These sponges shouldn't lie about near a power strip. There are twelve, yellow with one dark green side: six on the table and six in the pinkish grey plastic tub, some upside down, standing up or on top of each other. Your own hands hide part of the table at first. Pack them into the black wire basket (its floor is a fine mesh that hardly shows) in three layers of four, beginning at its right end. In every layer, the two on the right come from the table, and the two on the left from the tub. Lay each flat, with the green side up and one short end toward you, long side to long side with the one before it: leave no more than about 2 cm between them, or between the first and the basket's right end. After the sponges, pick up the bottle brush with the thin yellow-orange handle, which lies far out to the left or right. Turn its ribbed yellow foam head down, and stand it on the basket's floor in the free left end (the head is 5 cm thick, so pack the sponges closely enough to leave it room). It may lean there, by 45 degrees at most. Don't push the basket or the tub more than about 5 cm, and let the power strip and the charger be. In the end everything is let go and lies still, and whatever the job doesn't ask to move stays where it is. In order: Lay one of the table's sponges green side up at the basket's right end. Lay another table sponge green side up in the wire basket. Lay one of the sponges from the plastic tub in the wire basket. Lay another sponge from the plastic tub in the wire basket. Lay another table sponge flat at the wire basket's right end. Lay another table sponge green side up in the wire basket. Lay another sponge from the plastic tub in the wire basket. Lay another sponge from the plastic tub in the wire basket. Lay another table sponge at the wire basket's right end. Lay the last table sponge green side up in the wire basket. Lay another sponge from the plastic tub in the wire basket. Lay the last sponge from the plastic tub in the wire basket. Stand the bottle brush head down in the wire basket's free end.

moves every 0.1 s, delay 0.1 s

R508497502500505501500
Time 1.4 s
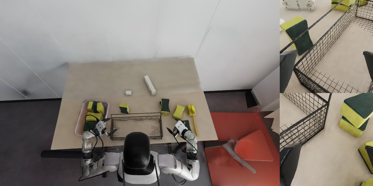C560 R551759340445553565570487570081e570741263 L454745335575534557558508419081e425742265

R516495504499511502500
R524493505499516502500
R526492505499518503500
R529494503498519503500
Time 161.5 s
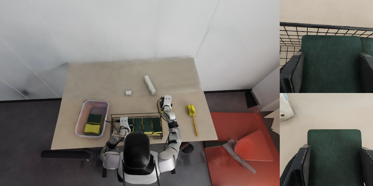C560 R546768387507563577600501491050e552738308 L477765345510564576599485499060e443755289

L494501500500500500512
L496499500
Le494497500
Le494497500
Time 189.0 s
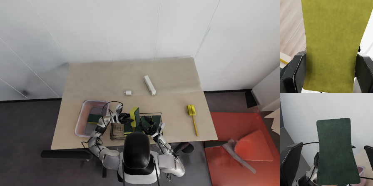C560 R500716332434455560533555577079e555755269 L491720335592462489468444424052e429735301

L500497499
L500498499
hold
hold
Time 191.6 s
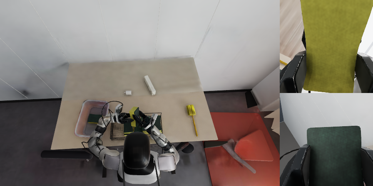C560 R489711341429459558533553578051e549755287 L491719335592462489468444423054e429735301

L500500500500500500515
R501497500
R500498500
hold
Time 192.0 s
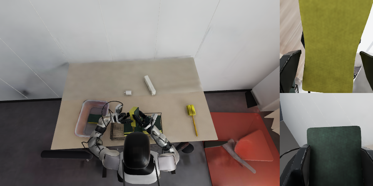C560 R488711341429459558533553578051e549755287 L491719335592462489468444423072e429735301

hold
R505503496500500499490 L494503501
R510507491499499498490 L487506501500501501500
R510514491496502493490 L476512504502499505500
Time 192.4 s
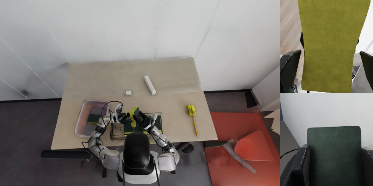C560 R490712340429460558533553578051e550755286 L489719334591460487466445424072e428734300

R506519495495504488490 L469517506503497509500
R499523501493507485490 L469518508504493513500
R496527506492509483490 L471518510505490516500
R491529509492511482490 L473517511505489518505
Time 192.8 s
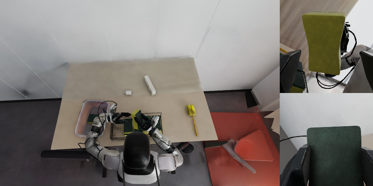C560 R491719340429476566547553571051e554754284 L479725336596473492478444420072e425731298

R489530510492511481490 L474514512505488519505
R488530511492511481490 L474513512504488520506
R488530511492512481490 L474513513504488521500
R489530510492513481490 L473513514503488522500
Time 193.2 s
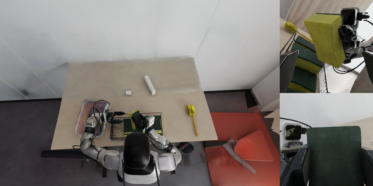C560 R487727344435496576566546559051e550754289 L471729340600496503501446416080e421725295

R490531510492513481490 L472512515503488522500
R491528508492513481490 L471512516502488522500
R493527507492513482490 L469513517502487522500
R496522505492513483490 L467513518501487522500
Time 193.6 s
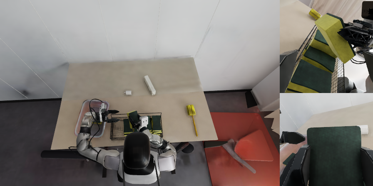C560 R484735346447513584581537545051e543754294 L463732344597518514521452415080e420719294

R499519505492513483490 L465512518501487522500
R499512505490508486490 L464512519500486522500
R498508504488503489490 L462511520500485522500
R500505503491501494490 L462510520499484521500
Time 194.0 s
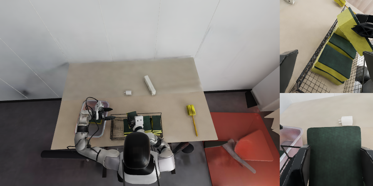C560 R483739348462531587592525531051e535753299 L452736350586543528545463419080e419715294

R501505502495500497490 L461509520498483521500
R501504501 L461508519497482520500
R500503501 L462507519497482520500
R501502501e493503496 L463506519496481519500
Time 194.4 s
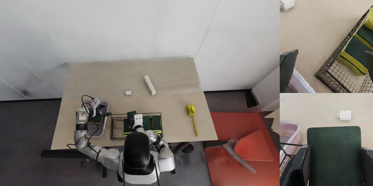C560 R483739348462536586592525530051e532752301 L441737357568561541565475429080e421711297

R501502501e492504495 L465506519496480518500
R501501501 L466507518496479517500
L466506517497478516500
L468505517498478515500
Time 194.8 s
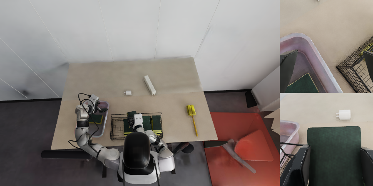C560 R483740349463536585592524530051e531752300 L432738364545573551583487445080e423709301

L469505517498477514500
L470505516499477513500
L470504515499476512500
Re492503494 L471504513501476511500
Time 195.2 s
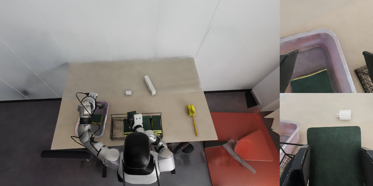C560 R483740349463536585592524530051e531752300 L425740370523578558594498465080e425709304

Re491504493 L472503513502476510500
L473504511503476509500
L475506509503475508500
L476506507504475506500
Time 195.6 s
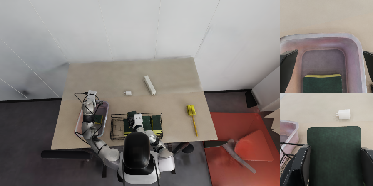C560 R483740349463536585592524530051e529753298 L417742375495578563599511495080e429712309

L477507505504475505500
L477507503504475504500
L477508501504475504500
L478509498504476503500
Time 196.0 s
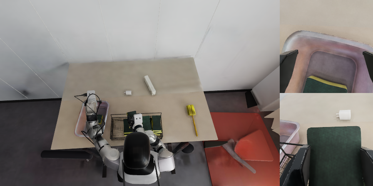C560 R483740349463536585592524530051e529753298 L412746378475574562596514522080e433718313

L478509495504475502500
L479508493504475502500
L481507492504475502500
L483507489503475502500
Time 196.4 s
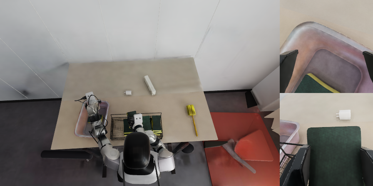C560 R483740349463536585592524530051e529753298 L408751376461573556588512546080e437723315

L485505488504475502500
L486504485504475502500
L488503484503476502500
L490501482503476501500
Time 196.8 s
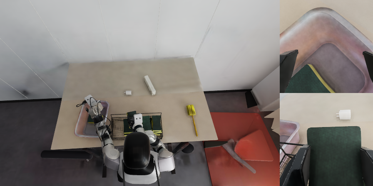C560 R483740349463536585592524530050e529753298 L406756372448573545572508569080e442729316

L492501481503476501500
L493500480503476502500
L494499479502477502500
L496498480502478502500
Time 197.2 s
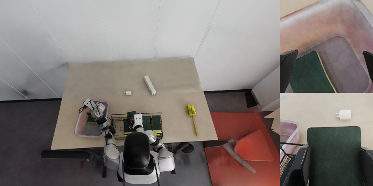C560 R483740349463536585592524530050e529753298 L405760365439574530547503588080e448734316

L497497481502479502500
L497495487501486503500
L497493489501489503500
L498493490501490504500
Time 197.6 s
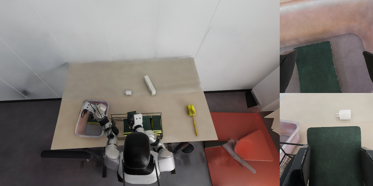C560 R483740349463536585592524530050e529753298 L405761360437575519530501596080e452736316

L500494491501490503500e514499504
L499493494500493504500e513497505
L498491494500493504500
L497490494500493505500
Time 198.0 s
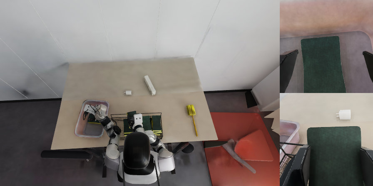C560 R483740349463536585592524530050e529753298 L406763356437577511518500598080e456737317

L499490496501493504500
L500489497501494504500
L500488500501497504500
L499487502501499505500e507494504
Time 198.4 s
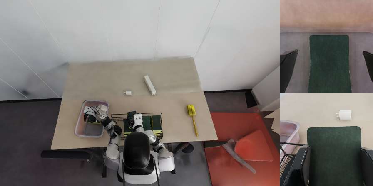C560 R483740349463536585592524530050e529753298 L406764353437577506510500600080e457737317

L498487504501501506500e506494504
L498487503500501506500
L497487503500501506500
L498487505500502505500
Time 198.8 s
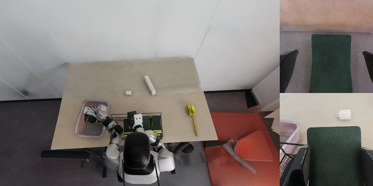C560 R483740349463536585592524530050e529753298 L406764353437577506508499600080e459736317

L498488505500502505500
L499492503500501503500
L499496501
hold
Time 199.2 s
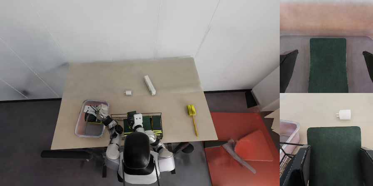C560 R483740349463536585592524530050e529753298 L406761354434575507510500600080e459735318

hold
hold
R503507494499501498490 L497512500
R506514487498502497490 L495524499
R507518488498503495490 L493529499499500499500
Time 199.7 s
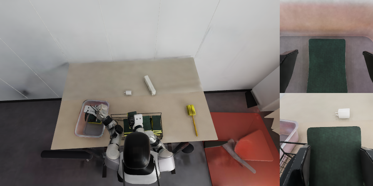C560 R484742347464538585593524528050e529754297 L405764354434574507510499600080e459736317

R506518493498503494490 L492527499
R505516498498503494490 L492523500
R505516499497503494490 L493521498
R505514500498502495490 L494517498
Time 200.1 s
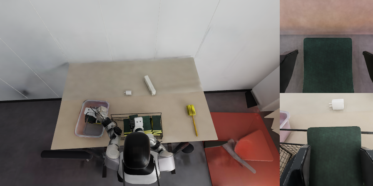C560 R486747345469542585595520525050e530756293 L403771355434575507510499599080e457739316

R504512500498502495490 L495514497
R503508500498501496490e498502496 L496509497499499499460
R501506500498501497490 L497506497499499499460
R506507500497502498490 L498504497499499499475
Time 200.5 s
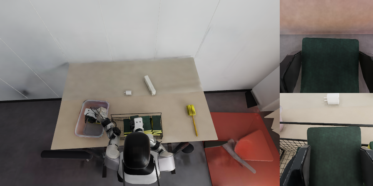C560 R487750345473546585596516522050e530756292 L402774355434575507510500599055e455739315

R510508501495503499490 L499503497499499499486
R507506501496502500490 L499503497499499499486
R503503500e503499502 L500503497500499499486e501500500
R503503500497500500490 L500502497
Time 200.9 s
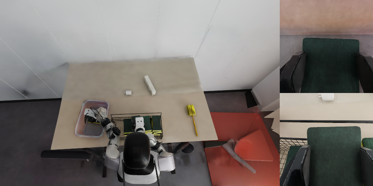C560 R489752346476549584597516519050e530757292 L402775355435576507510500599055e455739315

R505505500496501499490 L500501498
R506505500496501499490
R504503500497501499519e502499502 L501502500e501500500
R498502500498500500519
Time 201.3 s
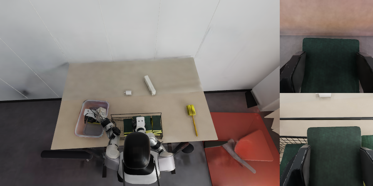C560 R491753345477552582597516517053e531757292 L401775354435576507509499600055e455739315

R497501500499500500513e500499502 Le501500500
R495501500
R493500499
R495501499
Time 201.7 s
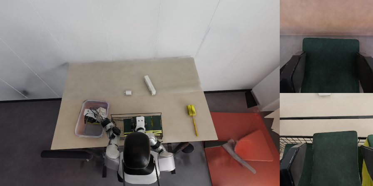C560 R490754345477553582597517516068e530756292 L401775354435576506509500600055e455739315

R497500500
hold
hold
hold
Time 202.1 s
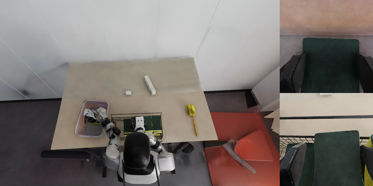C560 R490754345478553582597516516068e530756293 L401775354435576506509500600055e455739315

hold
hold
hold
hold
hold
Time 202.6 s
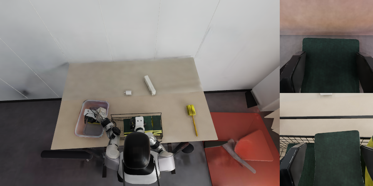C560 R489754345477553582597516516068e530756293 L401775354435576506509500600055e455739315

R501493499503500500505 L501493500500500501490
R502486498505500501505 L502486500
R505476500510498503505 L498474500500502506490
R508472502513495504500 L493464501500503511490
R520474508513494504500 L490461503500505514490
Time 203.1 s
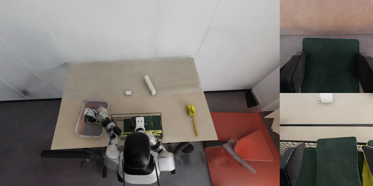C560 R491747346475544586597516520074e532756293 L402769354432573508512501599055e456738316

R529478511511494503500e531498499 L490464504500506515490
R528484511509495503500e529498496 L491471504501506513490
R531490509506496502461 L492476503501507513490
R537494509504498501461 L493479502500507514490
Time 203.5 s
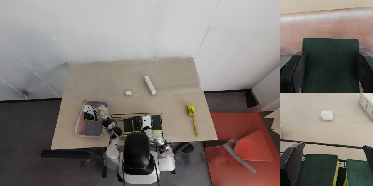C560 R500742349468533589594516529060e543755293 L400760356423563513520504598055e457739315

R539494508503498501476 L493478502500507514490
R540495506502499501495 L495479502500507514490
R542497505502500500500 L496480500501507514490
R543497504 L495480499501507515490
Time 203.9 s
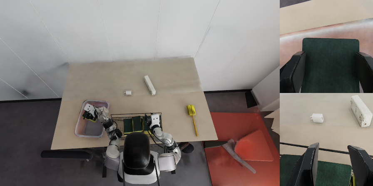C560 R514742351466532588594515531037e555752288 L398755357416551521528508596055e456743312

R543498503501501499500 L498481500502508515490
R545500503500502498500 L498482500502508515490
R546501502499503497500 L498482498502507515490
R547503502498504497500 L499484498502507514490
